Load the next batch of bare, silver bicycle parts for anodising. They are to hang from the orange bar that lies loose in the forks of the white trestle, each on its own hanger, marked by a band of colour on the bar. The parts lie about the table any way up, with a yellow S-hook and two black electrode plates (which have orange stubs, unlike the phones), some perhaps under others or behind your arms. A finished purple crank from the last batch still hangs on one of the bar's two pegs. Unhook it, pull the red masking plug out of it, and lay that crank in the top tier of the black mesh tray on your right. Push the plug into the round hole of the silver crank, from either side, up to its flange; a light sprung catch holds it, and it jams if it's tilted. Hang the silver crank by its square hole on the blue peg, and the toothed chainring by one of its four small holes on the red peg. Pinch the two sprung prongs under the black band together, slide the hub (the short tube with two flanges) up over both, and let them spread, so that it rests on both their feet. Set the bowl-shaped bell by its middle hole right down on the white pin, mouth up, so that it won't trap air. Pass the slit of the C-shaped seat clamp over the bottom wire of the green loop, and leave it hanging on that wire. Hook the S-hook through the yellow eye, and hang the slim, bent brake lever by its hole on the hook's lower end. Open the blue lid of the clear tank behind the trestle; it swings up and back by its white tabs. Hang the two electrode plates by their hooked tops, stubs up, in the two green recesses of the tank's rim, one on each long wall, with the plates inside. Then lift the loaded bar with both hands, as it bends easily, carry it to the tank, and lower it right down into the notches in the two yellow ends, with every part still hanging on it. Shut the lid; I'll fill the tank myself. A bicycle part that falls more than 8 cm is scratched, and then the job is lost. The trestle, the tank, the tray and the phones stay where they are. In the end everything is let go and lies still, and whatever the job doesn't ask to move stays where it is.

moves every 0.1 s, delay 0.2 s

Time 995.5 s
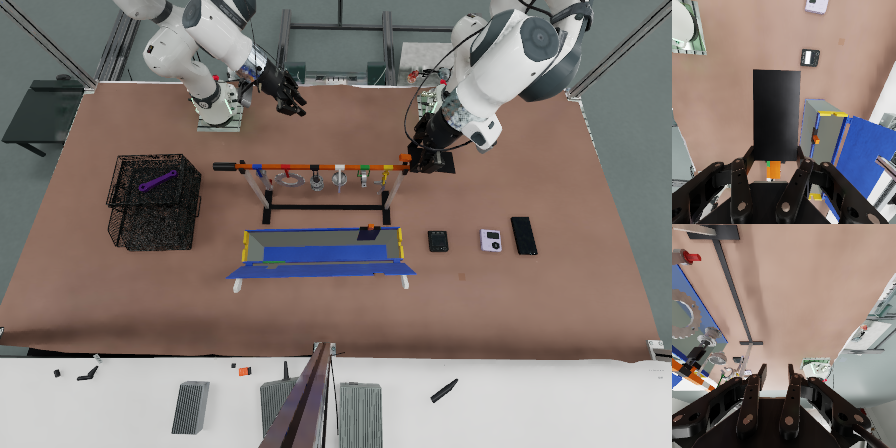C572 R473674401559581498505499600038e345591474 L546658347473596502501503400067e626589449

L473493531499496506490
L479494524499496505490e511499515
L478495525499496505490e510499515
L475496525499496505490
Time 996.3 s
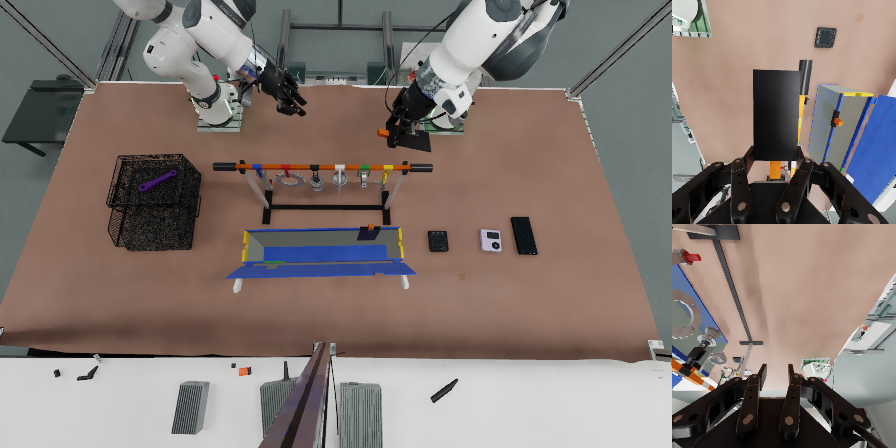C572 R473674401559581498505499600038e345591474 L533658365468595500499500400067e632589456

L466501529502496509490
L472500523502496508490
L470502523502496508490
L469503523502496508490
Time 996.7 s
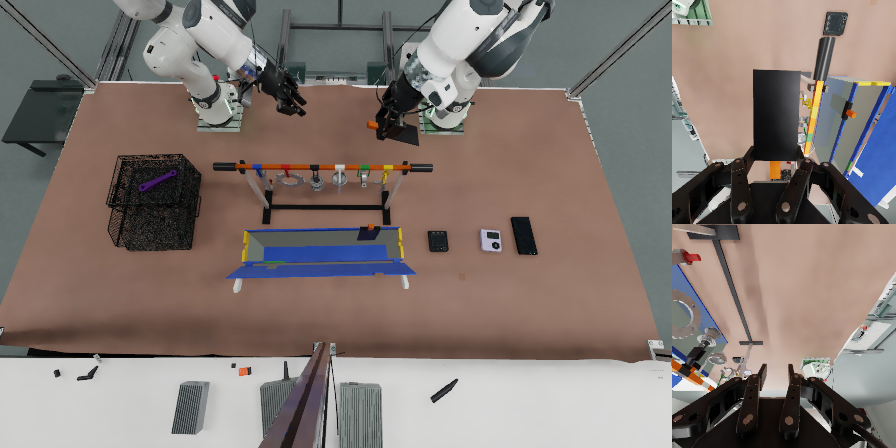C572 R473674401559581498505499600038e345591474 L526660373464593501497500400067e633589458

L464505526502496509490
L471503521502495508490
L470505520502495508490
L469507520503496508490
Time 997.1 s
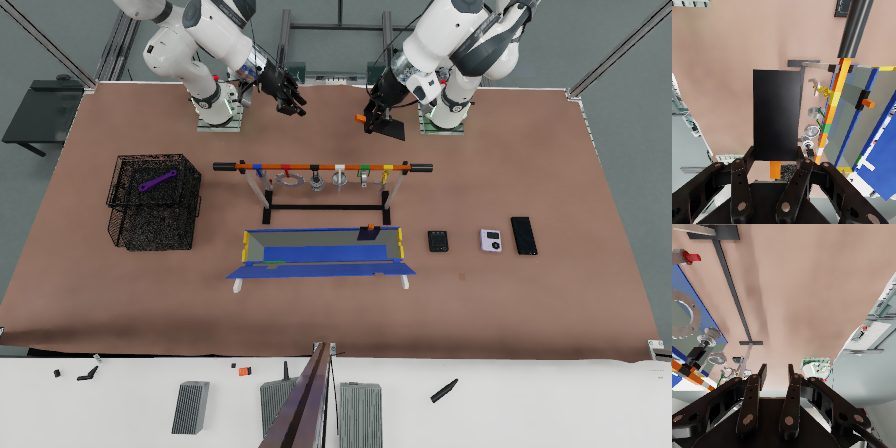C572 R473674401559581498505499600038e345591474 L518663380460592500496499400067e634589459

L464510522503496509490
L471507516503496507490
L469510515503496507490
L466513513503496508490
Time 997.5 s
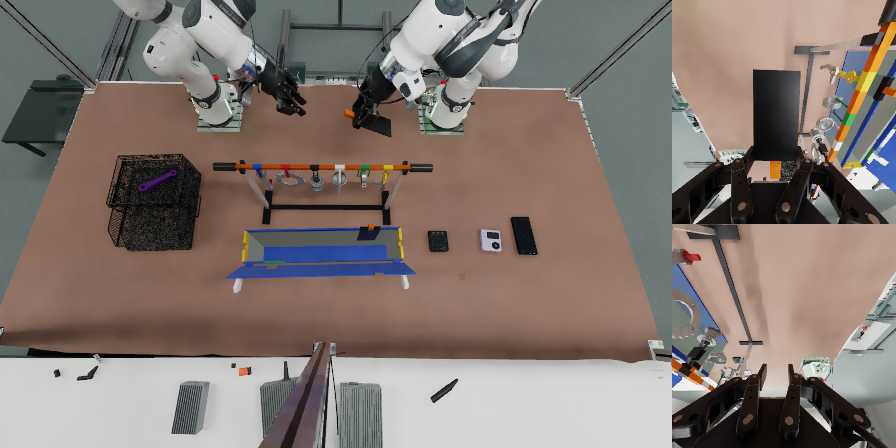C572 R473673401559581498505499600038e345591474 L510668388456590501495499400067e633589460

L460518514503496508490
L466515508503496506490
L464519506502497506490
L461521503502497507490
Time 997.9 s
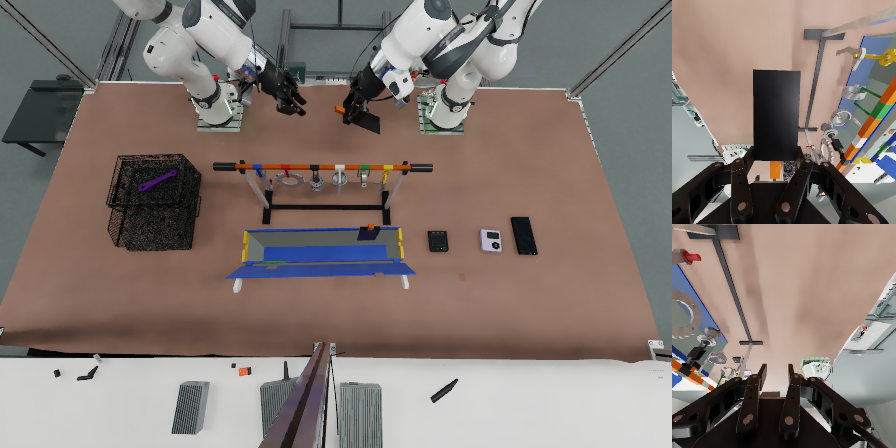C572 R473673401559581498505499600038e345591474 L503672395451587502495499400067e632589459

L458524504502498507490
L464521501502498506490
L466520499501498505490
L469516496501498505490
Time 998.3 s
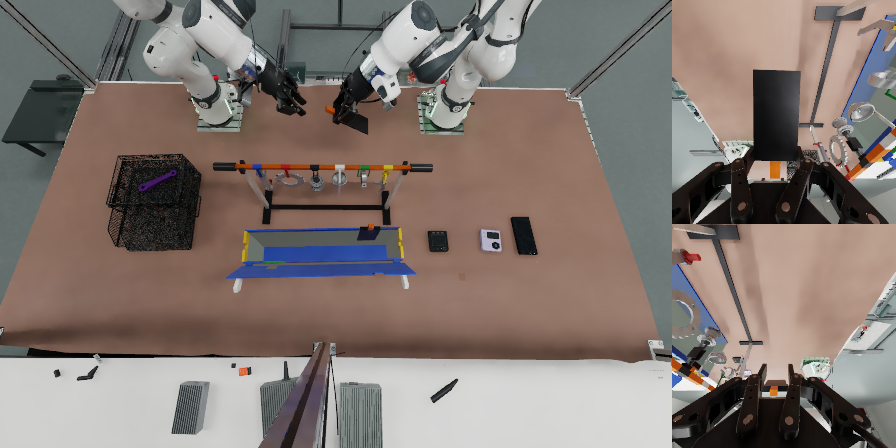C572 R473673401559581498505499600038e345591474 L496679399447585503495500400067e627588457

L471514495501497505490
L474512495501497504490
L476510494501497504490
L478508493501497503490
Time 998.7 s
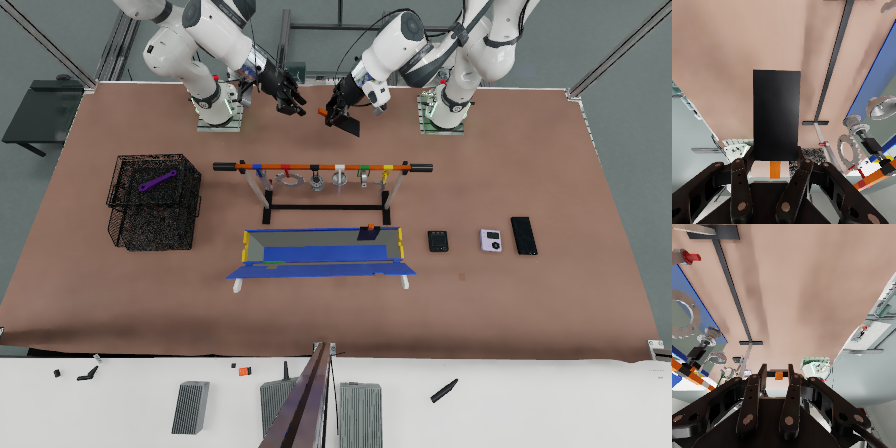C572 R473673401559581498505499600038e345591474 L491683402445583503494500400067e622589456

L478506492501497503490
L479506492501497503490
L478505492501497504490
L478505491501497504490
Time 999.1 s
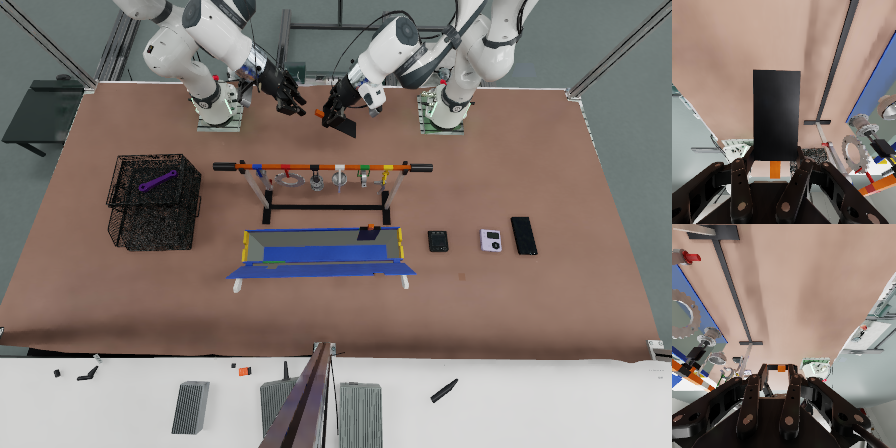C572 R473674402559581498505499600038e345591474 L488686403444583503494499400067e620589455

L480504490501497503490
L482502489501497502490
L483500489501497502490
L483499488501497503490
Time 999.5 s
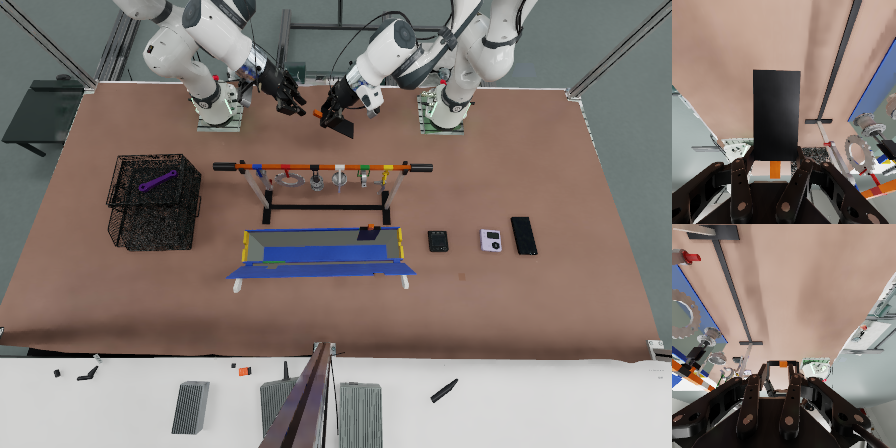C572 R473674402559581498505499600038e345591474 L487688404443582503494499400067e618589455

L483498488501497503490
L484499488501497502490
L485500490501497501490
L489501492
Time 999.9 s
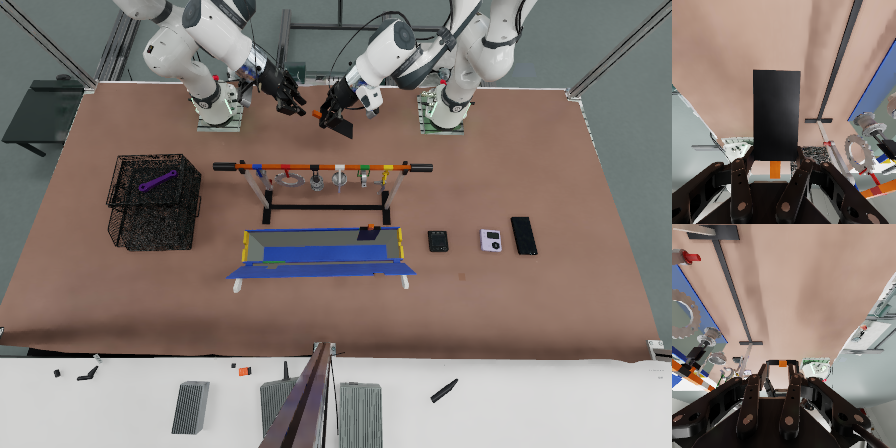C572 R473674402559581498505499600038e345591474 L486687403442581503495500400067e616589454

L494501495
L499500497
L502498500
L503497501
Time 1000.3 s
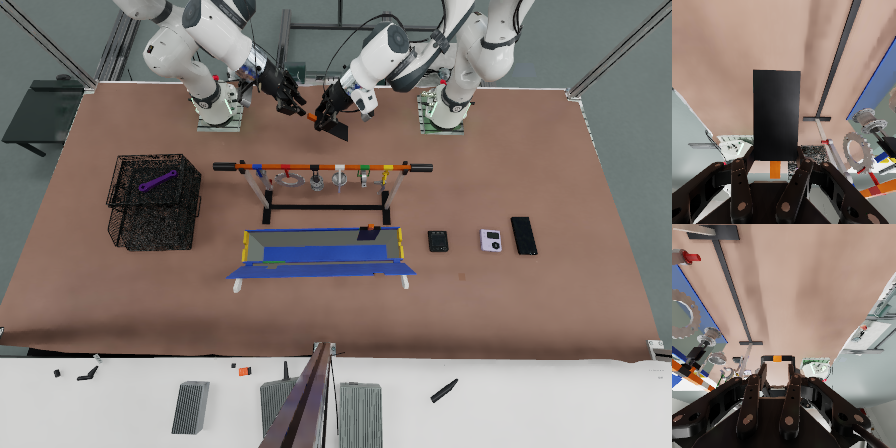C572 R473674402559581498505499600038e345591474 L482688401442581502496500400067e613590453

L504497502
L503497503
L503497503
L503497503
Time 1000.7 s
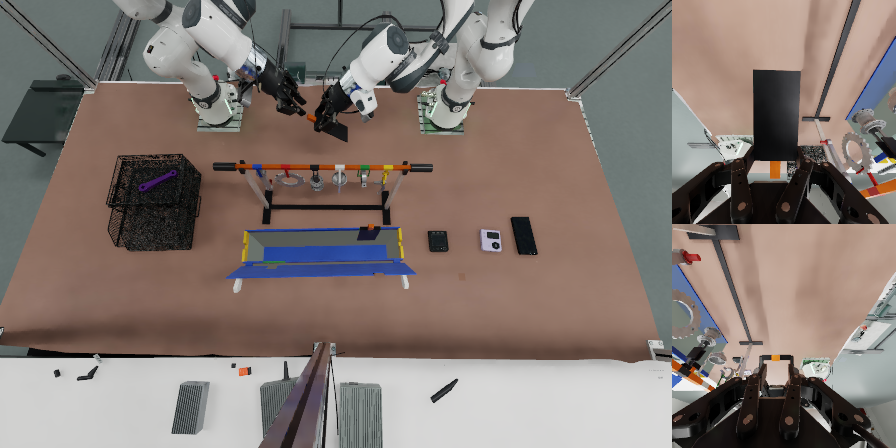C572 R473673402559581498505499600038e345591474 L482688400442581502496500400067e613590453

L504497503
L504497502
L504498502
L504499502
L504501502
L504502502
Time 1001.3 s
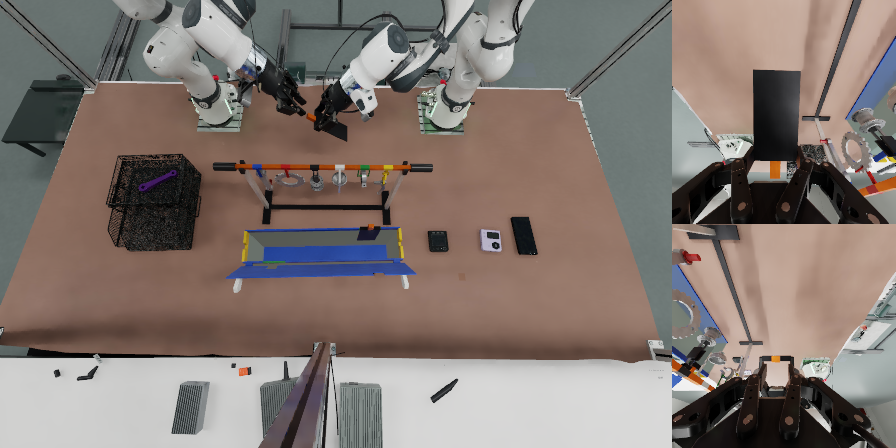C572 R473673402559581498505499600038e345591474 L482687400441581502497500400067e613590453

L503502502
L502501501
hold
hold
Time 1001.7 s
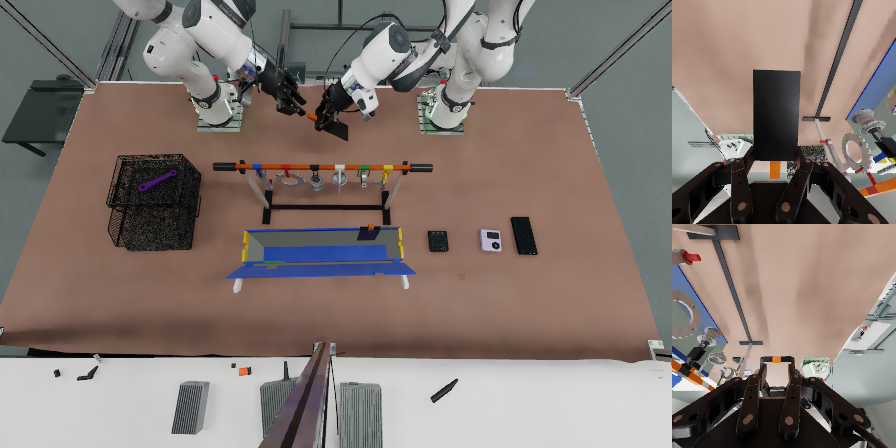C572 R473674402559581498505499600038e345591474 L483687401441581502497500400067e614590454

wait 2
R505506499
R510511498
R513515498
R516517497499500500500
R518515497
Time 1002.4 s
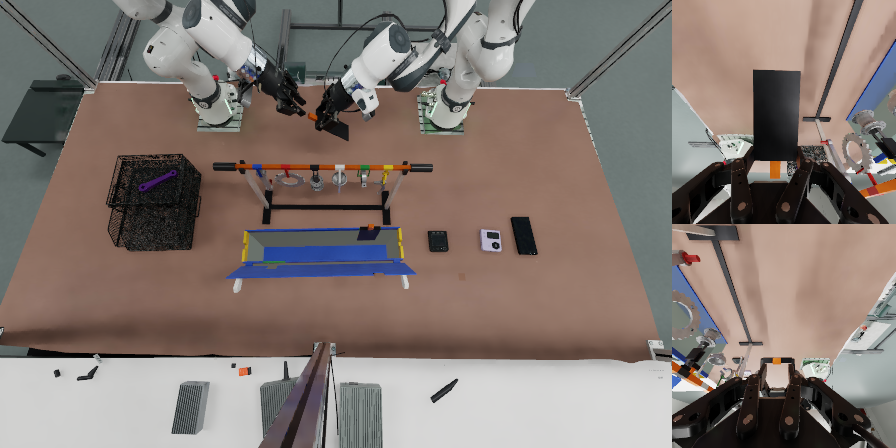C572 R473674402559581498505499600038e345591473 L483687401442581502497501400067e614589454

R519515497
R520515497
R520514497
R520514497
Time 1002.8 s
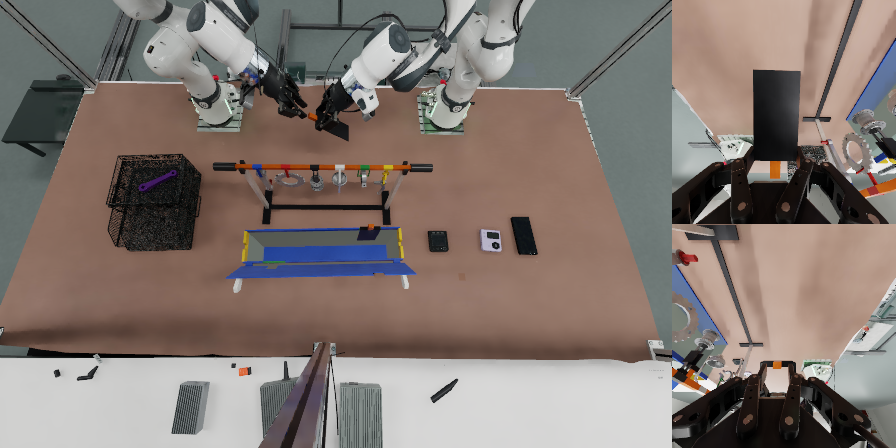C572 R474677401558581497505500600038e346590472 L483687401442581502497500400067e614589454

R520514497
R519512497
R517510497
R516507496
